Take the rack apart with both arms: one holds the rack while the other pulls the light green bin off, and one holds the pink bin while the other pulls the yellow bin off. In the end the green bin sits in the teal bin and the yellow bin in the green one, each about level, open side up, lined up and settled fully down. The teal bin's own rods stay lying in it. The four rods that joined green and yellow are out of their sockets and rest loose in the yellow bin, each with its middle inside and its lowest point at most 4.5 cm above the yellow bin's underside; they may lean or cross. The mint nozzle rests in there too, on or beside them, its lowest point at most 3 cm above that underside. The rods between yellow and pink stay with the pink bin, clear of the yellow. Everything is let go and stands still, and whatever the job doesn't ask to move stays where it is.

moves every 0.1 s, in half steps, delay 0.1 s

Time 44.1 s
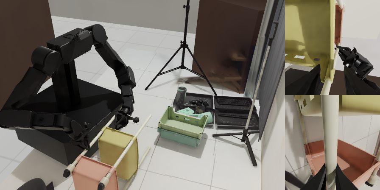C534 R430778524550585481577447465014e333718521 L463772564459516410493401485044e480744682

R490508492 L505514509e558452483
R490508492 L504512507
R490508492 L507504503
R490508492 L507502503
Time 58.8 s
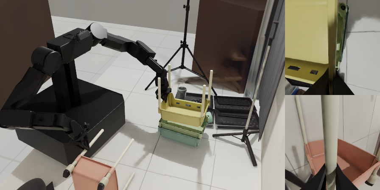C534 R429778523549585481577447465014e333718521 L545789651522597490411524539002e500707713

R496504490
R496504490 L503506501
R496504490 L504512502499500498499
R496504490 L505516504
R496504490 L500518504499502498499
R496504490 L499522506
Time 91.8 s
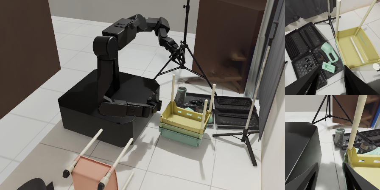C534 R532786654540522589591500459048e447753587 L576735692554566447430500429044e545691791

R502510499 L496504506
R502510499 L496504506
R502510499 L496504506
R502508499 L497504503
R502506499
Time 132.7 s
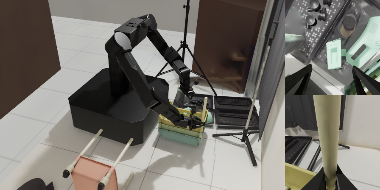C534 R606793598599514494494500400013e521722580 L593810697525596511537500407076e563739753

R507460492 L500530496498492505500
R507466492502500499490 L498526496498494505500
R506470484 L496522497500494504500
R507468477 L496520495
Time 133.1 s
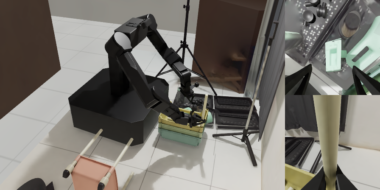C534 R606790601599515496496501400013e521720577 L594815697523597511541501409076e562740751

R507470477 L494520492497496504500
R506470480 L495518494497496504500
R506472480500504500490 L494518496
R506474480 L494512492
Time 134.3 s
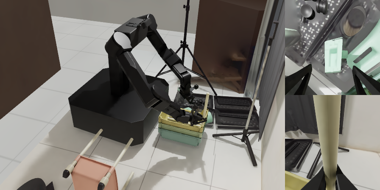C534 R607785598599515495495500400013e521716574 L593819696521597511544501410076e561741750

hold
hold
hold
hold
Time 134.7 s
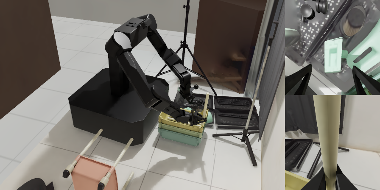C534 R607785598599515495494500400013e520715573 L593819696521597511544501410076e561741749

hold
R478504515501502511490 L508518503
R457508531502504523490 L511536506
R444506555509502529490 L514552516503500501495
R440506565511500533490 L520556515504502500495
R459500554507496521490 L519536513
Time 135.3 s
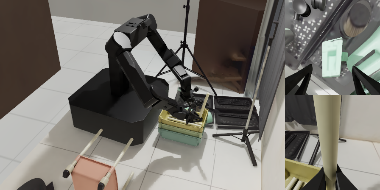C534 R599787601594532489488500401013e519714571 L594826696519598508544499410073e562742748

R461498549507498519490 L518538514
R449508542505504529490 L520548510
R462502542504500518490 L515536513
R463504548507500519490 L508514512
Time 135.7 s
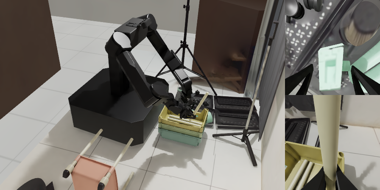C534 R590787608587549488486501401013e519711570 L597835697519598508544499410071e563742744

R455514545505504531490 L509500505
R455512565511502533490 L509508500
R460510571513502532490 L509518500
R470514578514502529490 L505524502
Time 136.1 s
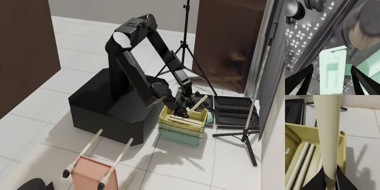C534 R579791612571568484479499402013e520711570 L597837698519598509545500410071e563742743

R476514575514502529490 L505526502
R476520566512504530490 L508526503
R477520564512504530490 L511526504
R479522563513504532490 L512526503
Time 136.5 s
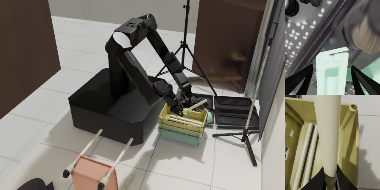C534 R570796623549586487474501403013e525712575 L597843698519598509544499410071e563744738

R481524559510506531490e512532536 L514526502
R485526549509506529490e509534533 L511514504504500498460
R483534548514508529490 L509504505504500498460
R468544541512506534490 L508498503502502499460
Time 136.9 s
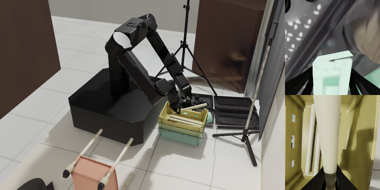C534 R564799632526596493470502405013e528714580 L598846697519598509545500411057e563744735

R478544534509506533490 L509498505502502499460
R479546530509506533490e510528535 L511498504502502499460
R482548524508504532490e505532535 L509498505
R482566524513506532490 L509498505
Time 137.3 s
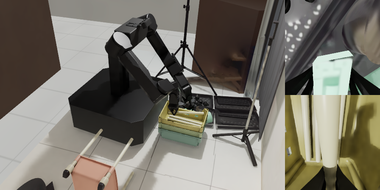C534 R559805636504600499467501406013e530716584 L598846698519598510544500410057e563744735

R486578522510506531490 L505498502
R497556508500504518490 L504500500
R495562503499502512490 L502480499
R493574510503500512490e494546545 L502458504
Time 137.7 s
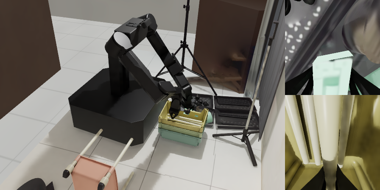C534 R558815638488599507464502407013e531720590 L598846698519598511544502410057e564743735

R494572505499500512490e492548545 L502458495
R489546510499504507515 L498450492495502498490
R506514508499502498515 L488436492
R512502512501500497513 L490442489493502499490
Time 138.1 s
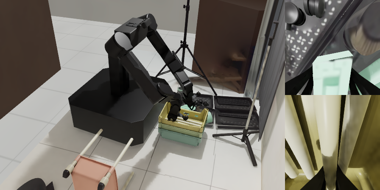C534 R554825638480598508464500407019e530725595 L600836700520597514543504410057e565741741

R510502511 L490442478491508495490
R509504509 L482436471496514495490
R509504509 L479434465494516496490
R509504509 L486434460494518492490
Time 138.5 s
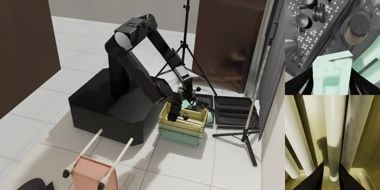C534 R555825639480598508463500407026e530725595 L599824698524596512539502408057e565739747

R503504507 L486432460498520490490
R502502504 L485428454498524490490
L490424450497526488490
L494422454496524486490
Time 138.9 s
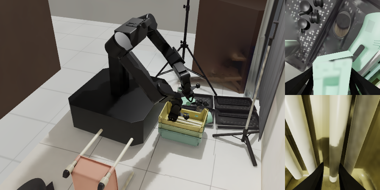C534 R556825640481598508464501407026e530726596 L596812692530595510527502404057e567737749

L490432460497522488490
L491454471497516493490
L491462476497514495490
L492464484499512494490
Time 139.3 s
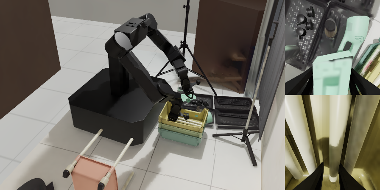C534 R556825639481598508464501407026e530726596 L595801687537593506516501401057e571734748

L495462480497512495490
L494468483497510495490
L496474486498508496490
L493480490499508498490
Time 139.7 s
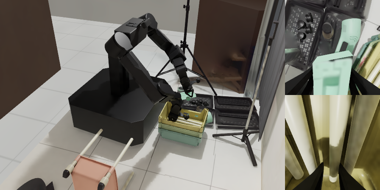C534 R556825639481598508464501407026e530726596 L595795684541591505510501400057e573732746

L496480491498508496490
L498480492498506496490
L490484493498506501490
L498482492498506496490
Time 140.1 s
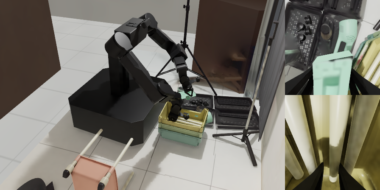C534 R556825639481598508464501407026e530726596 L595792682542591503506501400057e576729746

L496488495
L495496498
L493498499
L493498499
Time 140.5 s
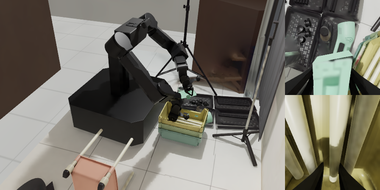C534 R556825640481598508464501407026e530726596 L595791682544590503505501400057e578727746

L493498499
L493498499
L496498500
hold
hold
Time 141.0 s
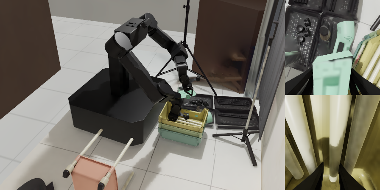C534 R556825640481598508464501407026e531725596 L595790682544590502504500400057e578727746

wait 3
R501476502
R501448502
R502426504503498496500
R502418490501498493500
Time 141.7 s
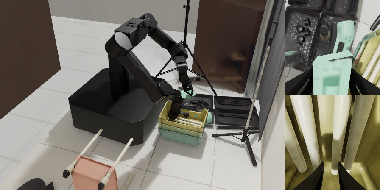C534 R556820641482598506464499407026e531724595 L594790682544590502504500400057e578727746

R494424478499500494500
R490450487
R489454481499498487512
R484446461493500479512e459494440
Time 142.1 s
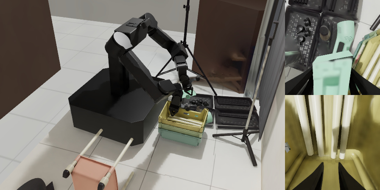C534 R557807639488599504465500406028e531718587 L594790682544590502504500400057e578727746

R479444459495500480506e454492435
R479450459496500478509 L493504479501506502490
R477450455494498477508 L486504460501510502490
R478458457495498480505 L488504455500510500490
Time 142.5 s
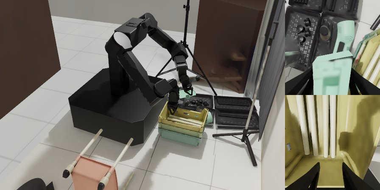C534 R557797631505600497464499407042e524716578 L594790681543590502502501400057e578727745

R478466448496498482507 L483506440501512502490
R480466439496496482507 L484510437503514503490
R478466424493498481500 L483508426501516502490
R482480447495498489500 L491508451500510500490e501510453
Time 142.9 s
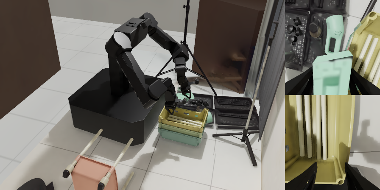C534 R555789619522597493465501406050e516713568 L589790667541591496491500400057e581726734

R484482450497498493500 L491510456503510501490e497512455
R488480437495496489500 L477514447504512505490
R483478411492498488500e451442443 L471514429503518501490
R481488430495500494500e465454459 L493504446501510497490
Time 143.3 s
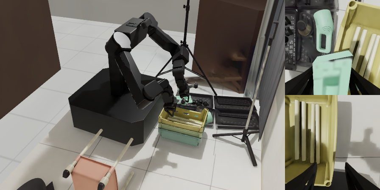C534 R555786612530595492468502405050e509708561 L585791659538592494483500401057e582726726

R480486439496498495506 L495506452502510499490
R479486437496496491506 L489512443503512501490
R477482413493498490500 L487508429502516499490
R480488432493500494500 L491504447502510499490
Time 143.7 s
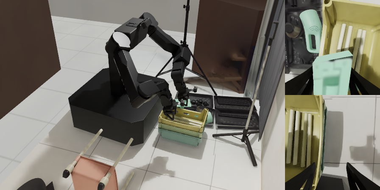C534 R554783600537592491470503404055e503700554 L582791648537592490474499403057e583724715

R480488437493500494500 L495522460505508502490
R482486438496496491500 L493540457505510506490e490500450
R478480411492500488500 L495546452506510504490e486500438
R481486430495502494500 L494534468504504505490
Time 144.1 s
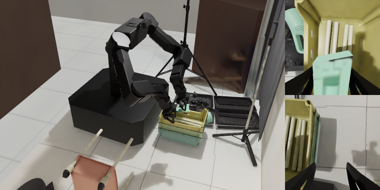C534 R554779589545589490474502404055e495694549 L579795638532594487466499406057e583721705

R481498463 L501550488509502505490
R489502485 L513564494508500507490
R490502487 L514574502511498508490
R490502487 L513548505508498503490
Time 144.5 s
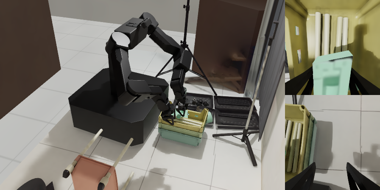C534 R552778584547588489473502404055e490691547 L577804634524596488463498407057e581721699

R490502487 L511540504504498500490e482520491
R490502487 L503542501504498503490e481524491
R491502486 L495550504504496505490
R494502492 L496536502
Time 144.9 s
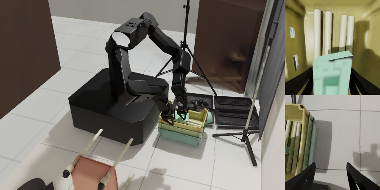C534 R552778583546588489473502404055e489691547 L579811634522597491463500407057e579723697

R498502496 L503526501
L500526500
L496528500
L494528501
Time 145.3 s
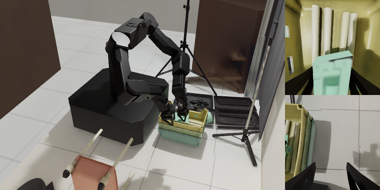C534 R551778583546588488473501404055e489690546 L579814634521597491464499407057e578725696

L496528502
L499528503
L499524503
L499516503
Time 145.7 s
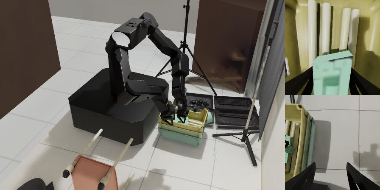C534 R551778583546588488473501404055e489690546 L579818634521597491464499407057e577726695

L498512501
L498510501
L498510501
L498510501
L496510500
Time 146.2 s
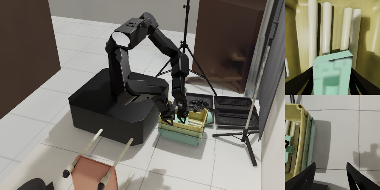C534 R551778583546588488473501404055e489690546 L579819634521597492464500407057e576726695

L497506499
hold
hold
hold
L500502500500500500521
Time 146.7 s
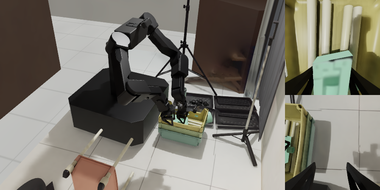C534 R551778583546588488473501404055e489690546 L579819634521597492464500407057e576727694

L500502500500500500521
L500502500500500500519
hold
hold
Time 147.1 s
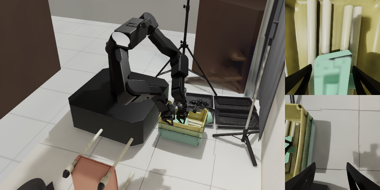C534 R551778583546588488473501404055e489690546 L579819634521597492464500407076e576727695

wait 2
L500478500499500498500
L500454500497500495500
L493416490491502491500
L503388488490502487500
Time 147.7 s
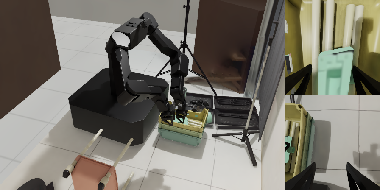C534 R551778582546588488473501404055e489690546 L578815636525597494465504407076e577726696

L505380497485504487500
L502384514486506489500
L503416540489506494500
L510440550489506496500
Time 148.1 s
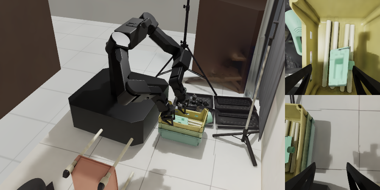C534 R551778582546588488473501404055e489690546 L580796639535593490464503407076e582722704

L513454556494504496500
L514462559494504496500
L516464559494506496500
L517468565495504498500
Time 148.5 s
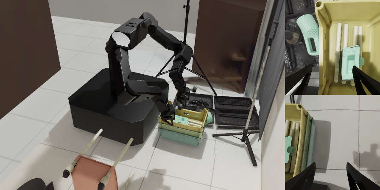C534 R551778582546588488473501404055e489690546 L583789651537592487462502408076e586719718

L518468567496504495500
L514472568496506495500
L513474565496506497500
L517472569497504495500
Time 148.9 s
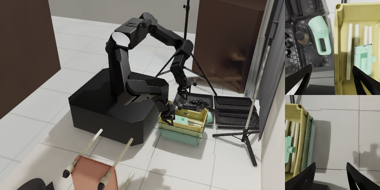C534 R551778582546588488473501404055e489690546 L586786665538591484460501408076e589714732

L517470565496506495500
L512474563496506497500e509450566
L511478543
L506480532
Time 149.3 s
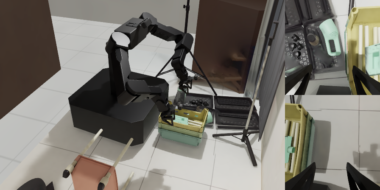C534 R551778583546588488473501404055e489690546 L590782677541589482458501409076e590707744

L502484528
L507482534498502496500
L508482532
L500486520
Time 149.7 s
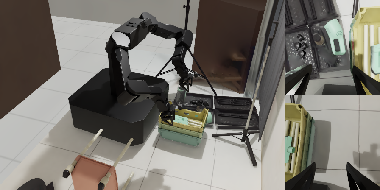C534 R551778583546588488473501404055e489690546 L591781683542589482458501409076e590703750

L501484513497504499500
L504484514
L504486518
L503488516
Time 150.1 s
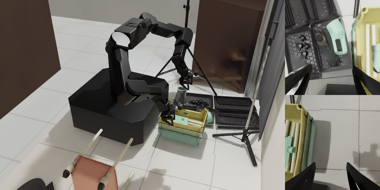C534 R551778583546588488473501404055e489690546 L592780686542589481457501410076e590700753

L502488514
L501488506
L499488503
L497490499
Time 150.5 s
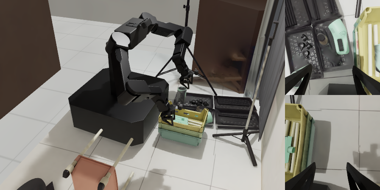C534 R551778583546588488473501404055e489690546 L593779688542589481457501410076e590699755

L498490501
L498490501
L498490501
L500492500
hold
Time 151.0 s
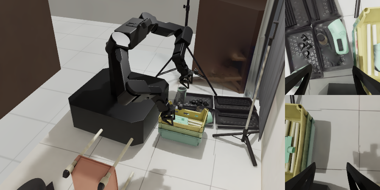C534 R551778583546588488473501404055e489690546 L592778688542589480456501410076e590698756

hold
hold
hold
hold
